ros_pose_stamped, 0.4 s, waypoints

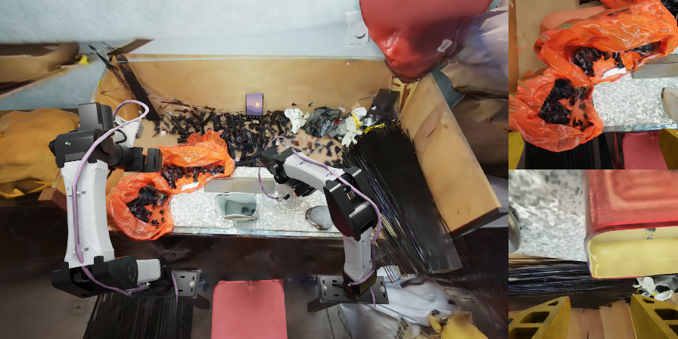R 341 -173 87, 30 -57 -77, 90 43 3, 42. L 271 335 315, 45 -2 -89, -2 -100 1, 94. Camera -126 -3 936, 52 2 -85, 3 -100 -1
right_pose: {position: {x: 0.3414, y: -0.1734, z: 0.0868}, orientation: {x: 0.504, y: 0.793, z: -0.169, w: 0.297}}
right_gripper: {position: 0.0423}
left_pose: {position: {x: 0.2707, y: 0.3348, z: 0.3149}, orientation: {x: 0.973, y: -0.009, z: 0.232, w: 0.006}}
left_gripper: {position: 0.0944}

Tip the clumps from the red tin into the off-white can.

right_pose: {position: {x: 0.3453, y: -0.1959, z: 0.0385}, orientation: {x: 0.500, y: 0.795, z: -0.183, w: 0.291}}
right_gripper: {position: 0.0421}
left_pose: {position: {x: 0.2707, y: 0.3347, z: 0.3151}, orientation: {x: 0.973, y: -0.009, z: 0.232, w: 0.006}}
